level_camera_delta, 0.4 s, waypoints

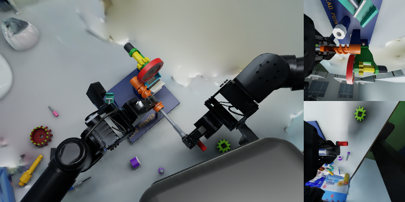R 116 761 75, -48 78 -41, -58 -63 -51, 23. L -2 759 189, 59 63 50, 48 -78 41, 19. Camera 907, 0 97 25, 100 0 0

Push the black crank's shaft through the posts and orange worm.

R496500507500500500477 L500500500500500500481
